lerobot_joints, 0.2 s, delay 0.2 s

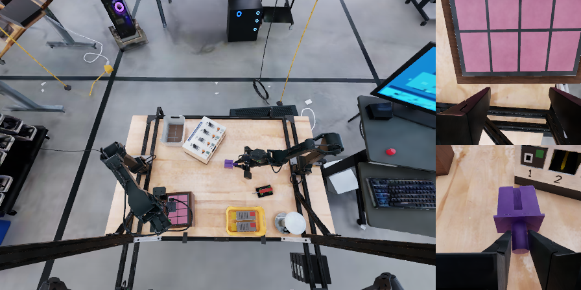R joints -1 89 24 30 1 3, 18 -88 65, 4 81 -59, 100 -6 -1, 16. L joints -50 97 86 -79 -1 -55, -239 271 173, 1 -1 -100, -100 -9 -1, 58. Camera -296 20 1054, 40 0 -91, 1 -100 0
{"right_j1.pos": -1.4, "right_j2.pos": 89.0, "right_j3.pos": 24.2, "right_j4.pos": 29.9, "right_j5.pos": 0.7, "right_j6.pos": 2.8, "right_grip.pos": 20, "left_j1.pos": -49.8, "left_j2.pos": 97.3, "left_j3.pos": 86.2, "left_j4.pos": -79.0, "left_j5.pos": -0.6, "left_j6.pos": -55.1, "left_grip.pos": 73}

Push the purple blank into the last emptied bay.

{"right_j1.pos": 0.6, "right_j2.pos": 100.7, "right_j3.pos": 40.4, "right_j4.pos": 22.8, "right_j5.pos": 21.8, "right_j6.pos": 18.9, "right_grip.pos": 2, "left_j1.pos": -49.8, "left_j2.pos": 97.3, "left_j3.pos": 86.2, "left_j4.pos": -79.0, "left_j5.pos": -0.6, "left_j6.pos": -55.1, "left_grip.pos": 74}
